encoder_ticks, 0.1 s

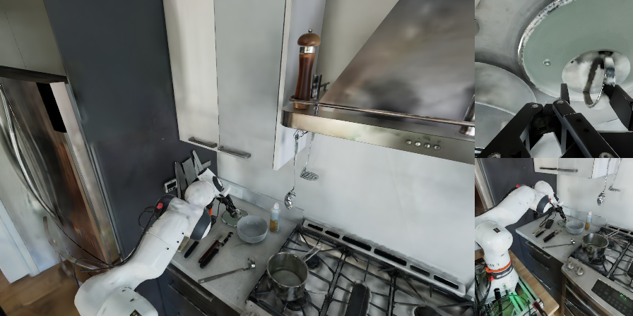R joints 13 65 26 -57 -63 119 96, 777 282 61, 38 -35 -85, 66 75 -1, 48. Camera -64 -490 988, 67 60 -44, 66 -75 0
2195,2787,2344,1396,1330,3404,3145,48

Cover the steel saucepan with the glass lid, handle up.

2219,2841,2328,1474,1315,3406,3126,48
